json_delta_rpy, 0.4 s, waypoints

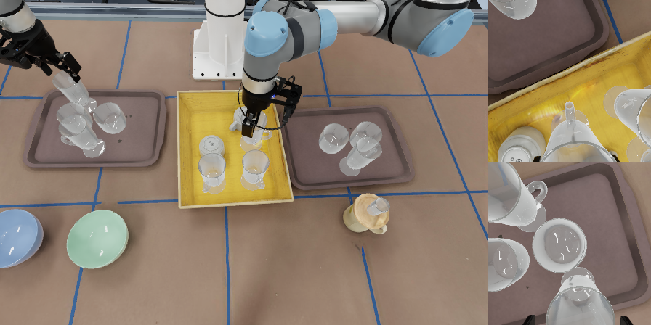R 247 -486 151, 0 0 -100, -30 -96 0, 87. L 433 74 159, 0 0 -100, 93 -38 0, 74. Camera 852 -8 809, -42 7 -91, 5 100 5

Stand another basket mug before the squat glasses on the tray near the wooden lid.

{"right": {"position": {"x": 98.7, "y": 92.1, "z": 113.8}}, "left": {"position": {"x": -33.4, "y": 118.6, "z": 124.0}, "rotation": {"roll": -0.2, "pitch": -0.1, "yaw": 0.0}, "grip": 0.39}}
